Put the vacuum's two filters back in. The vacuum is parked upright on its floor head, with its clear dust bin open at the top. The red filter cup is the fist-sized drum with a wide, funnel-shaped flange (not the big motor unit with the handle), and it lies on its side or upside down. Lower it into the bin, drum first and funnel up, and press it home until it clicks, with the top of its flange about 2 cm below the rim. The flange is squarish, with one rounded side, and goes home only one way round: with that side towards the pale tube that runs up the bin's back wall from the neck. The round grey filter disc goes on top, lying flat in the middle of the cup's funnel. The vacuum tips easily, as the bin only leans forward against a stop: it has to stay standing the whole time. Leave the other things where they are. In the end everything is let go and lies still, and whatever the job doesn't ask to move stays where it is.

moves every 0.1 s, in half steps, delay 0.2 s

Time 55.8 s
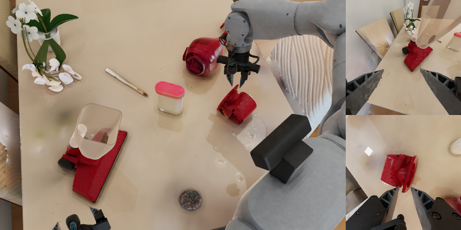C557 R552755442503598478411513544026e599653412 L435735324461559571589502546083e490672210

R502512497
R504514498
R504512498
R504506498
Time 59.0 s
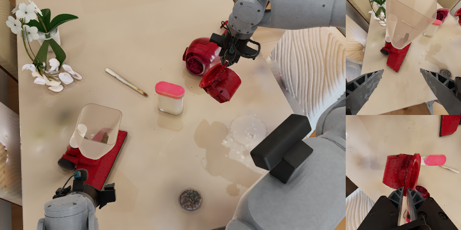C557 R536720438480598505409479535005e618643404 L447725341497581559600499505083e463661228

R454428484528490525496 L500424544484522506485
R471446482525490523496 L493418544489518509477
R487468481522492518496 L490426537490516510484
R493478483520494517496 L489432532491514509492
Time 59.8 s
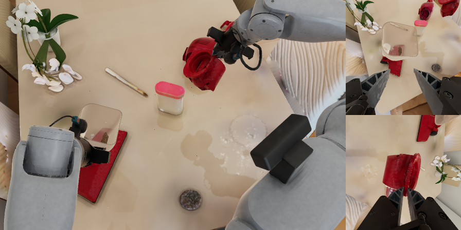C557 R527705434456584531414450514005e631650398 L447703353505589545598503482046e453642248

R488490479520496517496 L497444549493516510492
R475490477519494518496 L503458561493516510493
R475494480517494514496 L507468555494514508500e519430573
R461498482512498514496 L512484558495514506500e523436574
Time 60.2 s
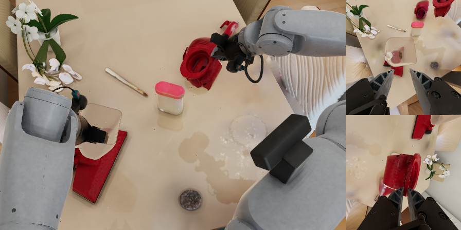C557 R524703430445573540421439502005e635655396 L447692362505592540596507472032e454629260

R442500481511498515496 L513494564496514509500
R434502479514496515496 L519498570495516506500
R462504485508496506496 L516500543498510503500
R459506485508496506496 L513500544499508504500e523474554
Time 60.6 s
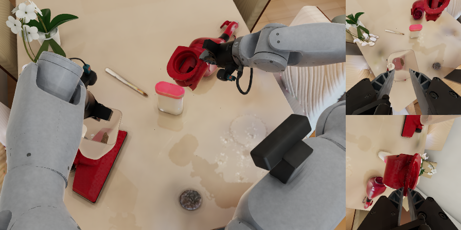C557 R513701427436560547430429495005e631652398 L450689375505593536592510462032e457619275

R441500487511500515496 L518500557498512503500e530470571
R429504479512498514496 L516500566494516508500
R451506482507496507496 L512502545496510505500
R450506484507496507496 L515504548498510503500
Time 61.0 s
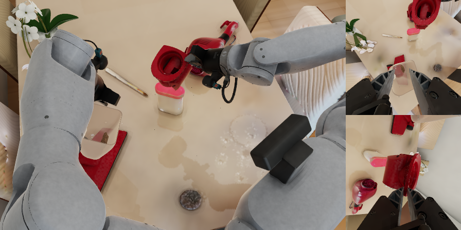C557 R503701425430551551437423489005e622647403 L453689385505594534588512454032e461615287

R438500487509500514496 L518500560498514506500
R426502479512496514496 L523500571497516508500
R448506483509496509496 L517500549498510503500
R454506484507498507496 L514502542499508502500
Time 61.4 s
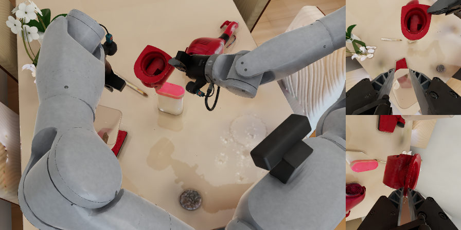C557 R491700422425540553444419483005e609644408 L457689396504595531584514447032e465615300

R452502488507500510496 L513502544498510503500
R452502485506498509496e452526512 L516502543499510504500e530506551
R462504488505498506496e464526509 L511500535499508504500
R471504492504498505496 L506502526498506503500
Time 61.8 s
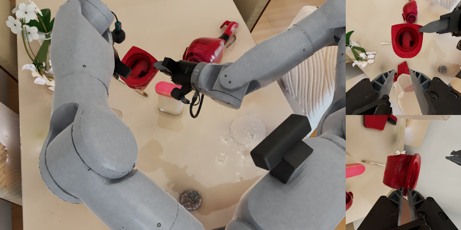C557 R482700420423532555450416478005e598646411 L460689404505595530580514442032e470617309

R477502494502498504496 L503502520
R482498497504500505496 L503504517499504502500
R485498497 L502502514
R486500495502500504496 L503502512
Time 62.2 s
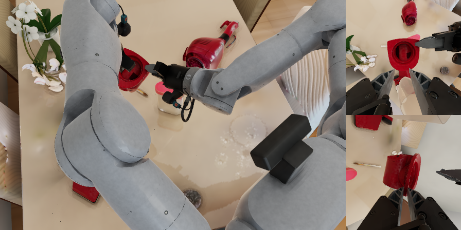C557 R477700419421528555453415476005e593649412 L461689408504596529578515440032e473618315

R485496497 L502502511499504502500
R487498498 L502502511
R487498498502500504496e496520502 L503502510
R488498499e496524502 L501502508500504500500
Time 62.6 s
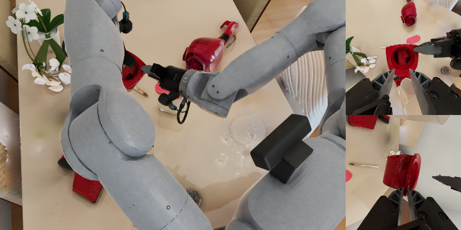C557 R475700418421526555455415475005e590651412 L461689411504596528577515438032e475619318

R496504499 L501502506
L499502504
hold
hold
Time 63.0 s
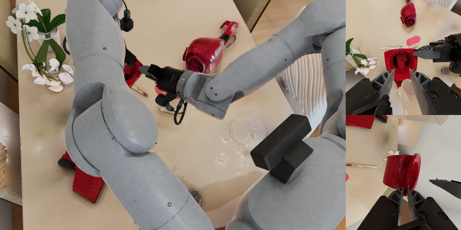C557 R473700418420524555456414474005e589653413 L462689412505596528577515437032e475620319

hold
hold
hold
hold
hold
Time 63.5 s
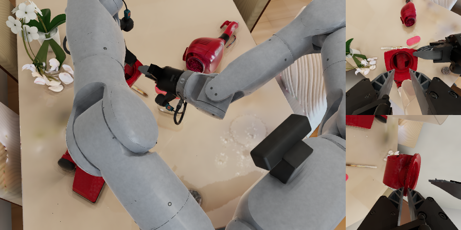C557 R473700418420524555456414474005e589653413 L462689412505596528576515437032e475620319

L500508500503498502500
L500516503506496505500
L505528504510492503500
L505536506514490505500
L506542505508492503500
L509540504504494501500
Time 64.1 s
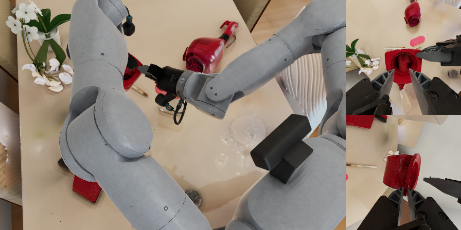C557 R473700418420524555456414474005e589653413 L461695414498593536578524442032e473621317

L504534505503494500500
L503526502
L502520504
L501516506
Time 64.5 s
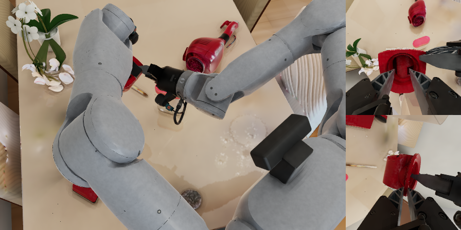C557 R473700418420524555456414474005e589653413 L462702416497592539579526445032e470623316

L501514506
L502510504
L502506504
L502506504
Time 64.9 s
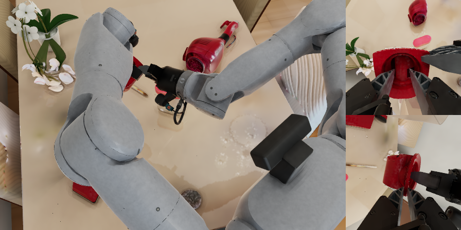C557 R473700418420524555456414474005e589653413 L461705417497592538579526445032e470625318

L502508504
L501510506
L502506504
hold
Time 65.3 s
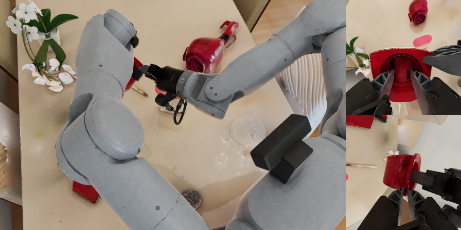C557 R473700418420524555456414474005e589653413 L461706417497592538580526445032e470626318

hold
hold
L502498501500500500468
L502498501500500500468
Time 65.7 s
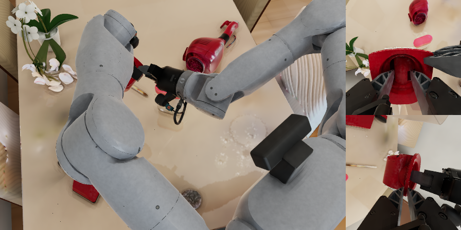C557 R473700418420524555456414474005e589653413 L461707417496592538580526445032e470626319

L500498500502500501481
L500498500502500501481
L500498500500500500481
hold
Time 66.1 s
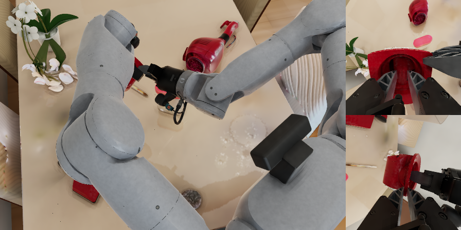C557 R473700418420524556456414474005e589653413 L462707418496592539579526445019e470626319

hold
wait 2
R500502500500498500514
R500502500500498500513
R502502501500500500509
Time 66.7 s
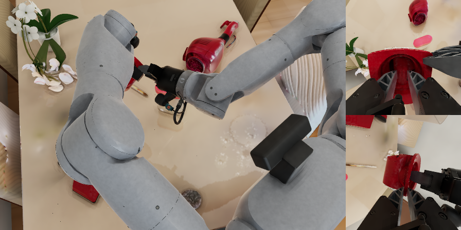C557 R473700418420524555456414474007e589653413 L462707418497592538579526445019e470626319

hold
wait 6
R512500511 L487504508
R524500522 L474506516
R542498540 L459502515500504503490
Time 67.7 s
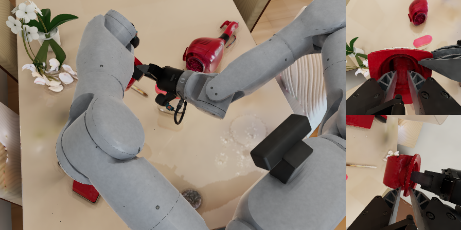C557 R474700418420524554456414473017e592654412 L461706418497592538580526445019e470627319

R553498550 L450494511499508504490
R555498554 L450490508498506506490
R551494552 L456478496499510509490
R555496554 L457464484499514512490
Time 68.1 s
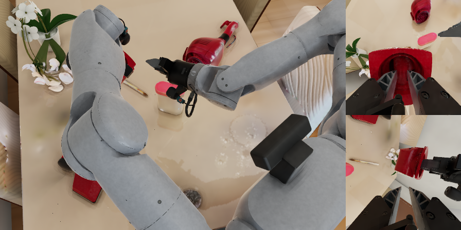C557 R482700426419524554456414473017e603654411 L453705421496592538577527442019e471628321

R560496558e575516475 L451452479501514513490
R541496539e550514482 L465468487501508508490
R539498538 L467466484500510507490
R542498540 L463456476499516512490
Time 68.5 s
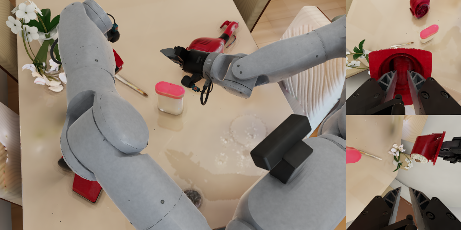C557 R492700435420524555456414473017e616656407 L446698418493592538569532435019e472625320

R553496553 L450442474501516516490
R535496537 L470464481499510509490
R523496526 L470466481499510509490
R517496517 L463456476499516512490
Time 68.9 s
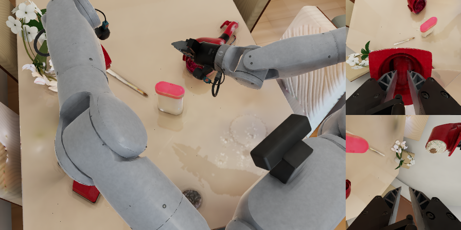C557 R500700442420524555456414474017e624657403 L439689414490592538559536428019e471622316

R521496522 L452442471499518514490
R514496515 L468464482499510509490
R506496509 L468464482499508509490
R500496503 L464456474499516512490
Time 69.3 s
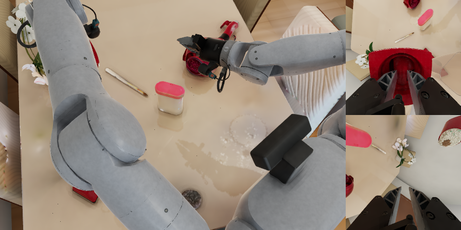C557 R503700445420524555456414474017e627658402 L433681409487591539549540422019e471618313

L455444470499518514490
L465454460496520516490
L479464453492524519490
L510492448487522518490
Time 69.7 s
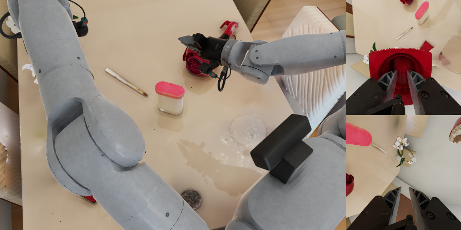C557 R503700445420524555456414474017e627658401 L427672404483591539533542416019e472615309

L534516446486520517490
L536522457486516512490
L535524459486514512490
L540528455487514515490
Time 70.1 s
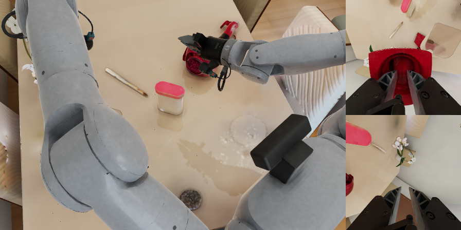C557 R503700445420524555456414474017e627658401 L431673395478592533516537408019e474608301

L543530454486514512490
L541530453486514512490
L542532452485514514490
L543530454485514514490
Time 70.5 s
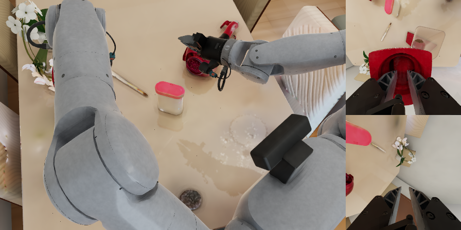C557 R503700445420524555456414474017e627658401 L440678386473592528501529404019e478603296

L535526461488512513490e511488481
L528522468490510510490e508492486
L528518475493508507490
L520512480493506507490
